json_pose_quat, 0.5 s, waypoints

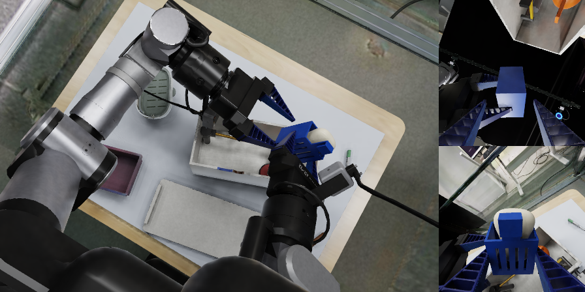R 377 -4 269, 85 15 -50, -19 -81 -55, 62. L 380 41 270, -9 -94 -34, 92 6 -40, 74. Camera 149 44 1125, 17 10 -98, 50 -86 0
{"right": {"position": [0.377, -0.004, 0.269], "rotation": [0.209, -0.837, 0.225, -0.453], "gripper": 0.062}, "left": {"position": [0.380, 0.041, 0.270], "rotation": [0.286, 0.472, 0.668, -0.499], "gripper": 0.074}}

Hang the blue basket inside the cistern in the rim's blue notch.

{"right": {"position": [0.370, 0.001, 0.266], "rotation": [0.215, -0.858, 0.137, -0.446], "gripper": 0.021}, "left": {"position": [0.381, 0.069, 0.295], "rotation": [0.267, 0.549, 0.632, -0.477], "gripper": 0.080}}
